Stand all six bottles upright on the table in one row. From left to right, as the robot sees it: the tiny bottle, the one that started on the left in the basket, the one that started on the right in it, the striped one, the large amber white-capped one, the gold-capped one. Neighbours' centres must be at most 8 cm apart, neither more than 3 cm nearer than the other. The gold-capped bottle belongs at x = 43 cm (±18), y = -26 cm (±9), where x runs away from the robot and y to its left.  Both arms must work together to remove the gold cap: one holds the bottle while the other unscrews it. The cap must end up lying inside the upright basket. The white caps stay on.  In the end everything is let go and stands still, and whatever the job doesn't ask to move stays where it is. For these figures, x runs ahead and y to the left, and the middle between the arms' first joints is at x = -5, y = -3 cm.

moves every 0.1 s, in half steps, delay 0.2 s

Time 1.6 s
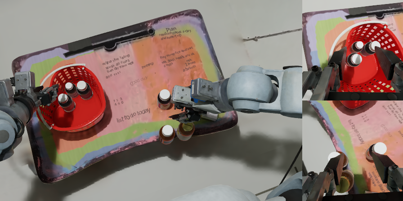C575 R504764304454589501500499600048e626667295 L424763325502587549598489515045e374692209

R498502477500490494500e468460518 L510504503491496512500
R500500492e484476506 L495500505
hold
hold
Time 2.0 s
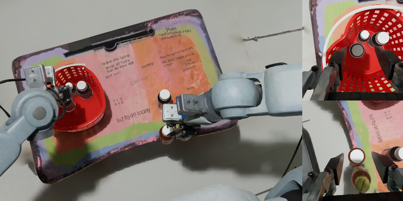C575 R504764299458591497493500600048e618659301 L426764325492591541598500520045e375689224

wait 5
R498528499 L501532498
R497556497 L501564498
R502572494e455494537 L505586491
R502574494e446488539 L506584493
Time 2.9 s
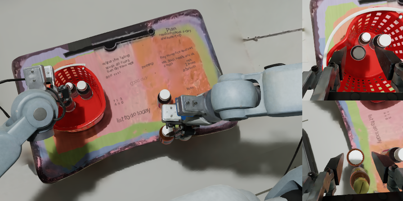C575 R503769299457590498493499600048e615659304 L425770325491590543598500520045e375691224

R508558500 L506564493
R508542500 L504546495
R502520501498500499460e474486513 L504524499500500500460
R502510499498500499460e470472510 L503512497498500499460
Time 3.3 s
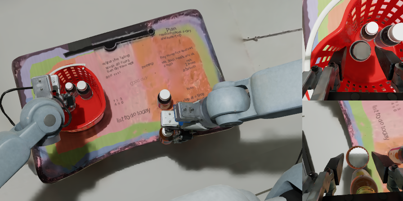C575 R503780299458591497493499600048e608658309 L425782325491590542598500520045e375694225

R503504505502500499463 L504504499498500499467e500488508
R503504505502500499469 L504504499500500500473e499486510
R503482503501500498469 L510482492500500500473
R503460503501500498469e501454480 L516460488498500499473
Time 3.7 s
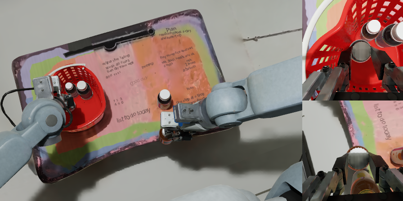C575 R502781298457590497493500600032e604654310 L425783325491590542598500521028e375694226

R497450503e501446475 L516448494
R499456504 L513450497
R499476502 L509472498
R499492502 L503488503
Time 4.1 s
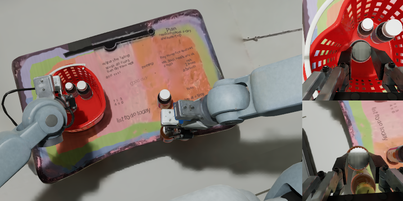C575 R503774299459591497493500600031e605649308 L428776322491591540598500521028e375691226

hold
hold
hold
hold
hold
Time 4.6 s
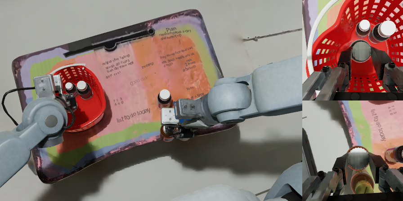C575 R503773299458591497493500600031e605647306 L428775322491591541598500520028e375691226

hold
R490474506500508500490 L516474494
R481448509500516500490 L530448488
R475414530501532502490 L551410487504506501490
R479396548501546502490e502428449 L565388483504508501490
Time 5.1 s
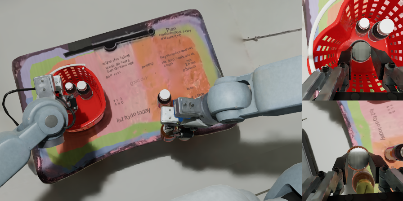C575 R502768300459591499499501600031e606644304 L431770320491591540598500522028e375688227

R511414574505548504490e515432438 L586388488504512499490
R549444594506550500490 L597398495504516501490
R578484594502550499490 L615434504504518501490
R588506595502542501490e549506451 L626464516504518501490e550452607
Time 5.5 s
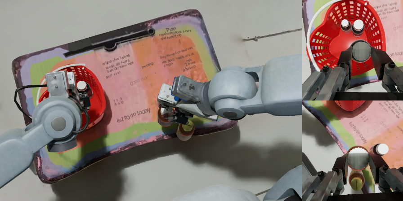C575 R505752312461591514535501594031e611636294 L447750316494591540599500515028e378682235

R586532588500544500490e522498473 L610534501500522500490e541480584
R580544594502550499490 L578584494501524502490
R529576562498548499490 L554626471496524501490
R478602535498544499490 L547634465496526499490
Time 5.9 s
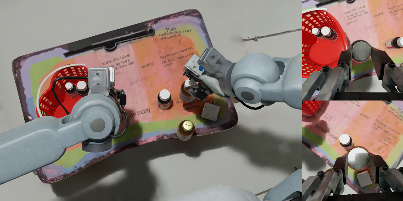C575 R521756331467590528564499577031e614638292 L468753319500590544600501500028e385680250

R463596506497530497490 L530616467494522500490
R466576497497520497490 L524594471494518500490
R478558498498512499490 L514568487498510501490
R486548498 L508558488
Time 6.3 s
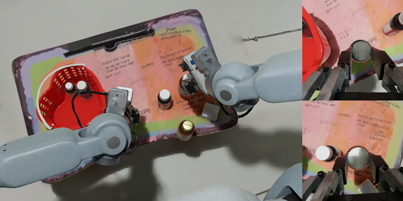C575 R516774337476591534582500558031e602643306 L476775314507590543599500484028e387690253

R498536501 L505540495
R499526502 L501530496
R499514502502500501514 L502516501500502500514
R500506500500500500512 L502508499500502500513
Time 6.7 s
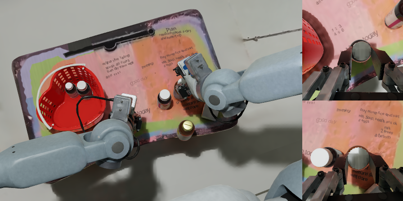C575 R515781336476591534583500556031e596647312 L477784313507591542598500482028e387694254

R500502500501500498510 L501504498500500500511
L501504496
Re504508501 L501504498
Re506508502 L501504498
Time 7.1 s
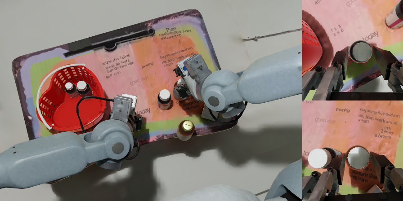C575 R514781337476591535582500557042e596648313 L477784313508590542598500482040e388695253

hold
hold
hold
hold
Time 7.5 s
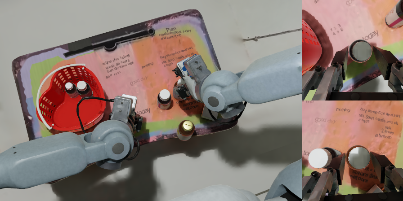C575 R515782336476591535583500556042e597648311 L477785313508590542598500482040e387694253

R500476500 L500472500
R500450500 L498446499
R507454489503486511531 L465418515502512499506
R519474476507472521531 L428412522502522499506
R538508459506468522522 L400412533504522501500
R539520455505466526507 L398416530504526501500
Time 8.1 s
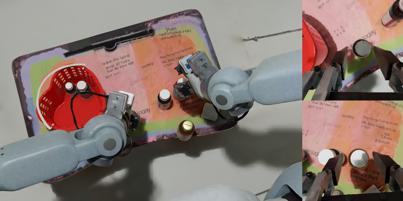C575 R516774335466588534575503566067e608648303 L470772314512591540596499472045e383684245

R550534455505468528500e619574400 L433452494502532501500
R553536467508470531500e600574401 L458484455503538505500e501378434
R560546485507472535500 L477522463499544504500
R569552504509472536500 L477536500498544501500
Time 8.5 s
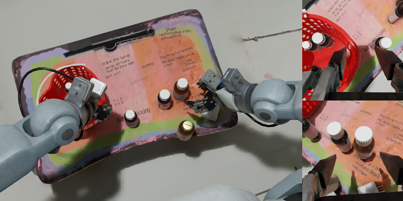C575 R523778325439575526551512585073e630660287 L458762312522590537585500448045e377667230

R570552503513478537500 L448526554498534499500
R558544487516484540500 L425510591498528499500e524464548
R535524449517496538500 L418500604502520501500e532458558
R519506431520506534500 L419498598503518503500
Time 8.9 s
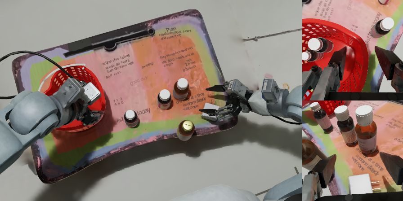C575 R533786322415550517528515595073e639675275 L452767319533590527565498424045e379660231

R502496403517508528500 L442500569499512502500
R496492401515516523500 L458500549499508502500
R489488412512516516500 L479500523
R491488427511520513500 L492500508
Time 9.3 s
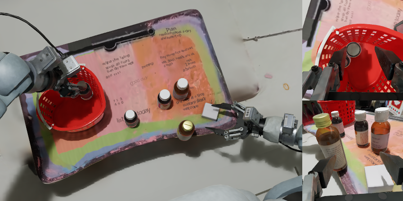C575 R534784307408527529532505595073e643687262 L440767333535591524556500417045e384656241

R494486453512518509500e513550348 Le509482506
R497488466509516506500e500542363 Le512478508
R500492492505510504500
hold
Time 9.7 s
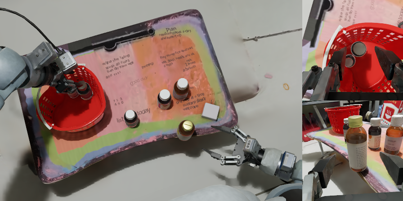C575 R533783295411518541542500591073e646695242 L439767334535591524556500417045e386654243

hold
hold
hold
hold
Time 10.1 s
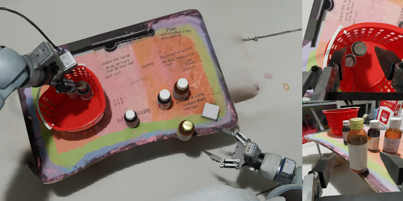C575 R533782294411517542543500590073e646697236 L439767334535591524556500417045e386653243

hold
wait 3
L504528501
L506556502
L505574495
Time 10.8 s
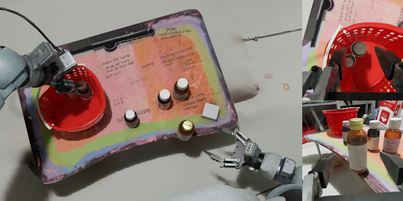C575 R533782294411517543543500590073e646697236 L439768335535590525556501417045e386655244

L503574497
L501556498
L499540498
L496520499500498500460
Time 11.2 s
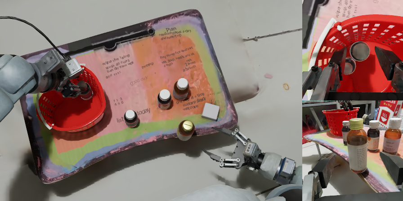C575 R533782295411517543543500590073e646697236 L441781335535591524556500417045e387659248

L496510499500498500460
L498504499500500500466
L499504498500500500472
L501482490500500500472
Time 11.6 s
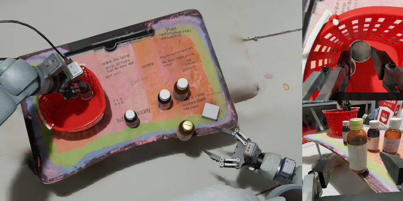C575 R533782295411517543543500590073e646697236 L440783335535591524556500417029e387661249

L502460484500500500472
L506450487
L507454489
L505474491
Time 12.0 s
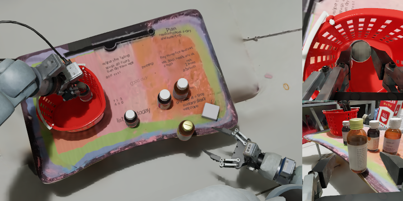C575 R533782295411517543543500590073e646697236 L441778332535591524556500417029e386659246

L502490499
hold
hold
hold
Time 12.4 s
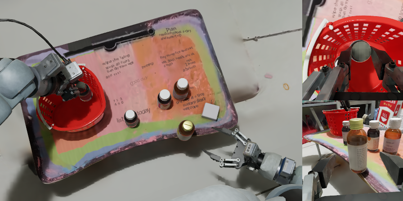C575 R533782295411517543543500590073e646697236 L442775331535591524556500417029e385656242

L500470494500496500490
L502444486500492500490
L510404480502488501490
L516380471502484501490
L549382472502480499490
L576398473502478499490
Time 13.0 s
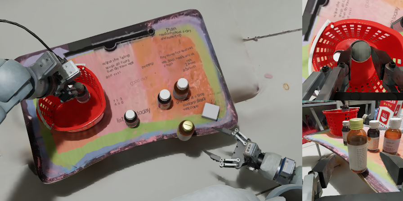C575 R533782295411517543543500590073e646697236 L442759326532591526564499424029e384650236

L610444476502482501490e531448515
L626480487503484503490e547448554
L633512485499488502490
L631524490500488500490
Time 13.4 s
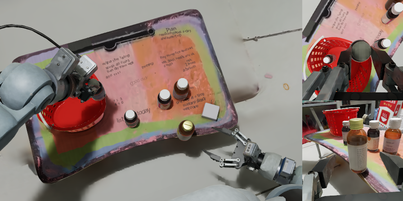C575 R533782295411517543543500590073e646697236 L462746323527591533577500437029e389642236

L617556490499486502490
L602578491499484502490e585500613
L562606486498484499490e560538599
L526624487498486501490
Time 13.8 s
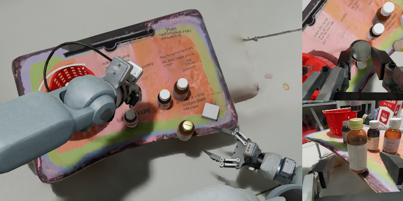C575 R533782295411517543543500590073e646697236 L486755322522590537585500447029e401640254

L507614483496486501490
L506586487498490499490e501576542
L499562496e491566525
L503550497
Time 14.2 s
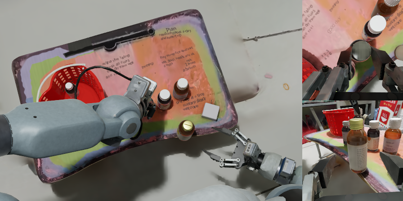C575 R533782295411517543543500590073e646697236 L489776321518590539590501456029e408650269

L499534502
L500526500
L500514500500498500514
L499506502500500500514e492520500
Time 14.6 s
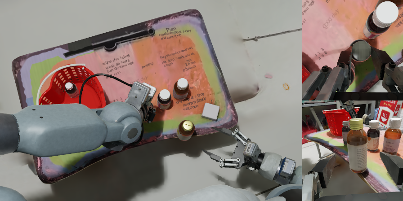C575 R533782295411517543543500590073e646697236 L489784320519591538590500457029e408658272

L500504500500500500511e492516500
hold
hold
hold
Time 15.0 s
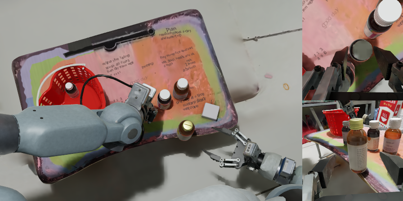C575 R533782295411517543543500590073e646697236 L489785320518590538590500457041e407660272

hold
L500472500
L500444500
L472412505502486501500
L441396503502470501500
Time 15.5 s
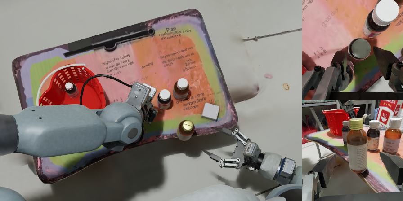C575 R533782295411517543543500590073e646697236 L489780320518591538590499457041e405657269

L410426519504462501500e437488429
L390464532502460501500e434520436
L379494533499458498500
L374500542502458501500
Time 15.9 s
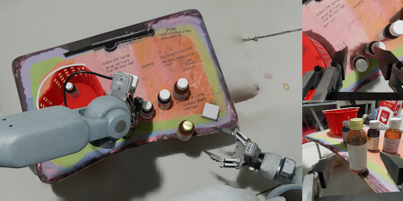C575 R533782295411517543543500590073e646697236 L472766322507591541598500482041e396652258

L370504543501456502500
L370502543500456500500e461540460
L379500541500460500500e462546463
L395504536501464498500
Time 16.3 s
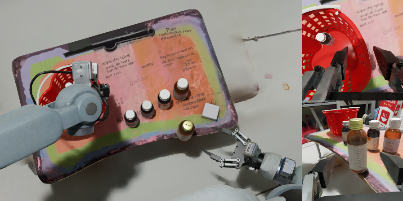C575 R533782295411517543543500590073e646697236 L443766332492591542599501516041e388657248

L428500522500474500500
L445498510500482500500
L474498503500492500500e487518486
L487500501e490518491
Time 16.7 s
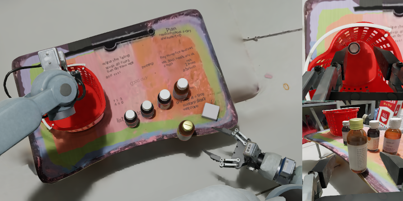C575 R533782295411517543543500590073e646697236 L430766335487591540595500532041e384661244

hold
hold
hold
hold
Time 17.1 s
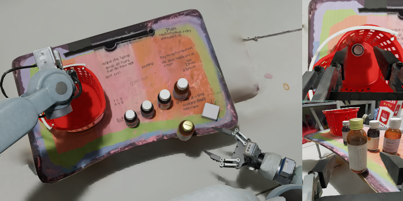C575 R533782295411517543543500590073e646697236 L428767336486590540594500533041e383665244

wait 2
L498532501
L498566501
L499590496
L501590496e499560518
L501568496e499554512
L503548497
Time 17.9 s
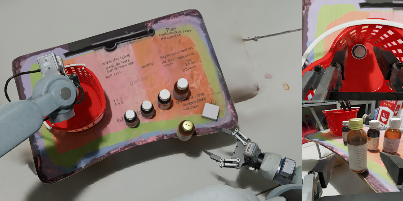C575 R533782295411517543543500590073e646697236 L428783336485591540595501533041e384671247

L501520502501500498460
L502508501500500500460
L500502500500500500471
L502504501500500500479
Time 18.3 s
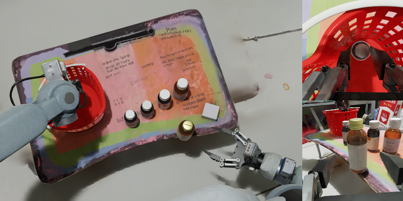C575 R533782295411517543543500590073e646697236 L428787336486591540594500533022e383675248

L504482499500500500479
L505460495500500500479
L508448500
L508452502
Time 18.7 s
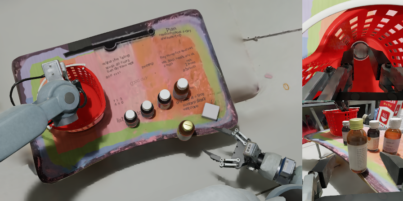C575 R533782295411517543543500590073e646697236 L428784335486591539594501533022e383675247

L506472502e494500490
L501488502e496508493
hold
hold
